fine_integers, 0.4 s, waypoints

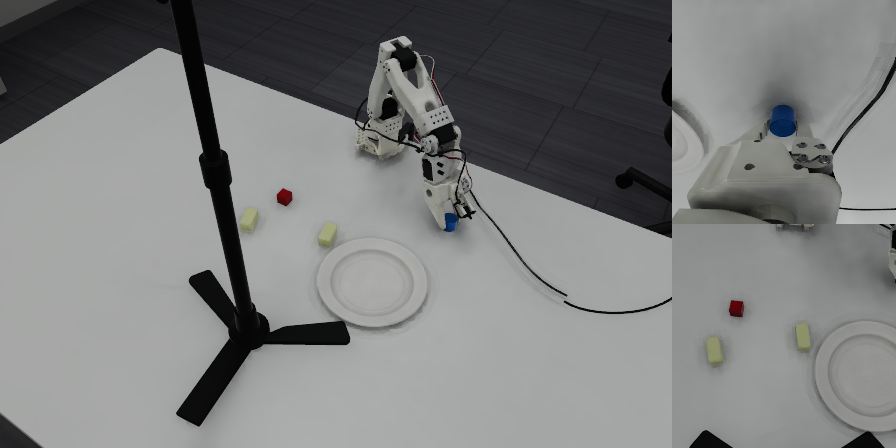R 100 206 18, 14 27 -95, -91 42 -1, 24. Camera 761 388 712, -58 -36 -73, -53 85 0
9984,20604,1767,-15497,24075,2286,2386

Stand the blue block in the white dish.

10022,20290,4441,-15668,24316,2071,1410
